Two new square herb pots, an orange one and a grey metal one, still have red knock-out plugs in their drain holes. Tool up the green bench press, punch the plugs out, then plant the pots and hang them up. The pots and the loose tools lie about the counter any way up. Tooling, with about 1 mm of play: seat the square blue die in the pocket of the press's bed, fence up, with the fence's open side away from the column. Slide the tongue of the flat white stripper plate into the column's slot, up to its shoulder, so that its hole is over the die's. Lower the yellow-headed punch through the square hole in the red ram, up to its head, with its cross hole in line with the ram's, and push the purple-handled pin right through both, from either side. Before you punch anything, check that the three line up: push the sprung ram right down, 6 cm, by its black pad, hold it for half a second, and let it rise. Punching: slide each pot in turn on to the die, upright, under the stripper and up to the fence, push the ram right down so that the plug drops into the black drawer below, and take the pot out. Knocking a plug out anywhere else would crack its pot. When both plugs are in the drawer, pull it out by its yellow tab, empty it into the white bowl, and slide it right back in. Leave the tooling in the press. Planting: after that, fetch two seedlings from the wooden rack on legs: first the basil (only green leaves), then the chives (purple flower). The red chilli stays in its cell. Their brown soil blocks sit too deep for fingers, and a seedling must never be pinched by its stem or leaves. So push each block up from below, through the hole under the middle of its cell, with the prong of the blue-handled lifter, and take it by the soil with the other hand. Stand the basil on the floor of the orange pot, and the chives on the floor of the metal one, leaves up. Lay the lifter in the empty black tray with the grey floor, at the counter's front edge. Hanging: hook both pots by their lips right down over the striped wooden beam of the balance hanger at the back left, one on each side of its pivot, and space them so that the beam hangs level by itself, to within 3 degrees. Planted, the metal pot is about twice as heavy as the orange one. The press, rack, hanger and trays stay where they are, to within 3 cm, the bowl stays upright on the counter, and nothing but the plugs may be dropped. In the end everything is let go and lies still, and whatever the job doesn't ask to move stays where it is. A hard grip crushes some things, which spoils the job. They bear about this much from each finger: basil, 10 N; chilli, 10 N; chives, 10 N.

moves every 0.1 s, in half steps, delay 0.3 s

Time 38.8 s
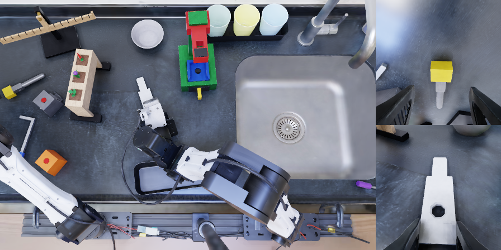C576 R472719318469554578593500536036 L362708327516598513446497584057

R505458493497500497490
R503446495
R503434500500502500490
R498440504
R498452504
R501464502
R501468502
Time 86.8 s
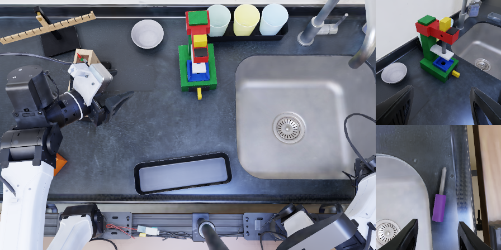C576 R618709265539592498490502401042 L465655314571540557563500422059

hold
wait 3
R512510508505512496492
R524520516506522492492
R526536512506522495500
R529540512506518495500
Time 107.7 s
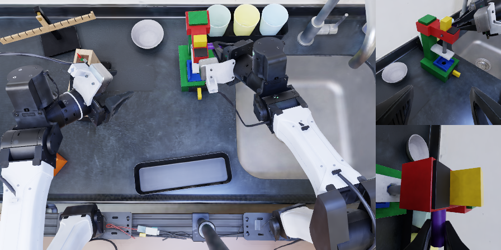C576 R515673346447545572495414550017 L465656315571540557563500422059

R517504507
R517504507
R514504504
R511504504
R510504502
R507504502
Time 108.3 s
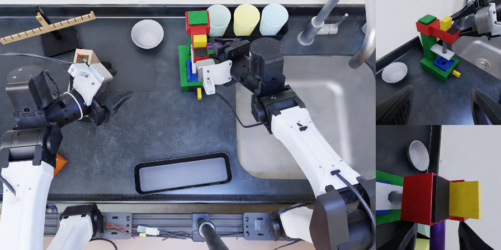C576 R513672345445544571495414550043 L465656315571540557563500422059

R506504500
R503504500
R503504500
R502504499
R502506499
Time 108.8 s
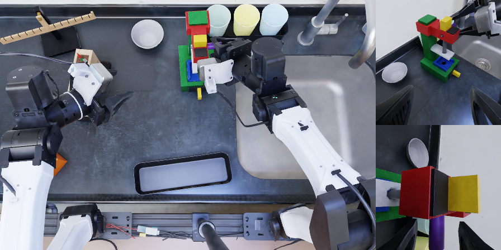C576 R514672346446544571495414550043 L465656315571540557563500422059

R502506499
hold
hold
hold
hold
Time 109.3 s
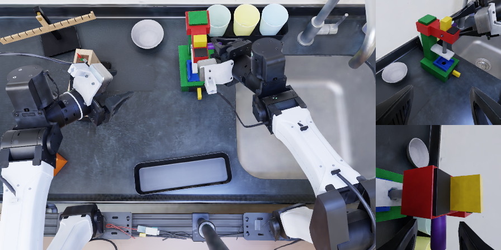C576 R514673346446544571495414550043 L465656315571540557563500422059

R510502484497498497500
R515504466493496498500
R527496452493496495500
R532482443495496497500
R531472436490500504500 L502510517490490504490
R529478430482506510500 L503518534482480507490
R528492431472516514500 L514520549478472511481
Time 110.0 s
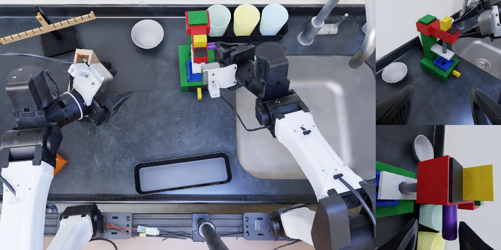C576 R517674343447546571495415552043 L465656315571540557563500422059

R529504435466528516500 L523508560479466513486
R528510438460534518500 L536488566485462516476
R531516438459540520500 L544480573488458516483
R521516450465530515500 L527480559495464512491
R518510447466530516500 L528490547491462514487
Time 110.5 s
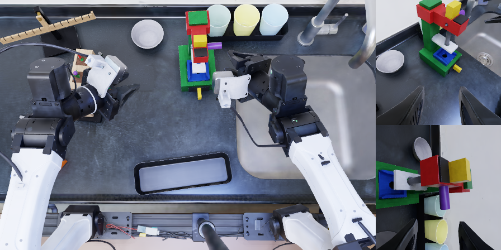C576 R523668334450547573506418557043 L469662319564552556569493428033

R519502446466532519500 L537496539486462515487
R521486439466538522500 L562494544480464517487
R523474438468540525500 L565498547476462518495
R517478453475530517500 L528498539482464516500
R517478459476528515500 L524500537485466516500
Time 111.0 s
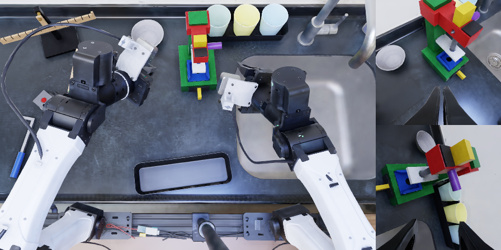C576 R528668325460555573530433567043 L484663327550565557579493439000

R517480459476526515500 L530498538488468516500
R516480454478526517500 L551492543490472516500
R519474449478528517500 L563492538495478512500
R519472446476530518500 L560490533498482510500
R518474450479528516500 L548488527501484507500
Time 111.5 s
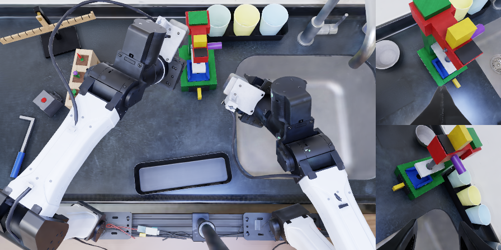C576 R530667318466562571549447570043 L496664335536575555587495450000

R519478446476530518500 L533492519504488505500
R521480439472534519500 L516500512505490503500
R525476434469536522500 L505500509505490503500
R525472431469538522500 L504498510505492503500
R526474430469538522500 L504498510505492503500
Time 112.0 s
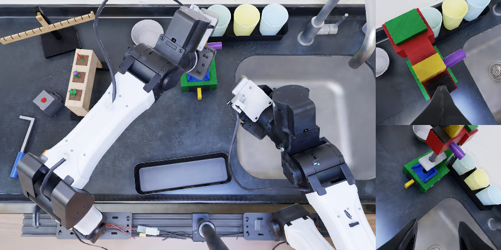C576 R533665311471568567566463566043 L506664339532577555589496454000

R525480434472534519500 L504498510505494503500
R522484443476528515500 L504498510504494502500
R519486449479524513500 L504498510504494502500
R516484454481520511500 L504498510504496502500
R514482458485518510500 L502494509
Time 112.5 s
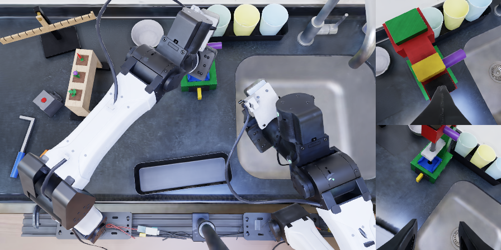C576 R536662302474574562582484554043 L506664339530577556589497455000

R513480460487516509500 L504490507
R511482464490510506500 L502486506
R512480465490512506500 L504486505
R512478465489514509500 L504488505
R512478468491512508500 L503492503
